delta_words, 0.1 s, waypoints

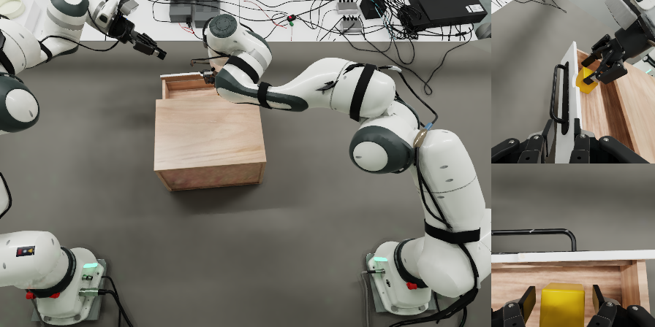R -59 858 682, -4 96 26, 99 2 10, 68. L -277 791 753, 82 52 -24, 8 -52 -85, 27. Camera 1031, 2 92 39, 100 -2 0

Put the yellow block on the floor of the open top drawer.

R right 20 up 80 near 10 tipnear 1 open 7 L right 0 tipaway 0 close 1
